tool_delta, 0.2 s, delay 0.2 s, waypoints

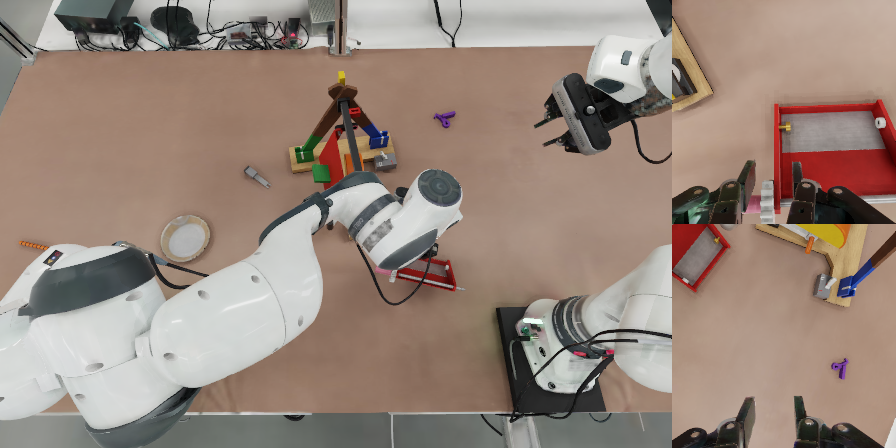R 401 541 391, -12 95 28, -41 -31 86, 32. L 157 804 222, 0 100 -2, 97 -1 -25, 31. Camera 934, -1 94 35, 100 1 0

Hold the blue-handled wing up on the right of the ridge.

R500500500500500500501 L504499499501500499501
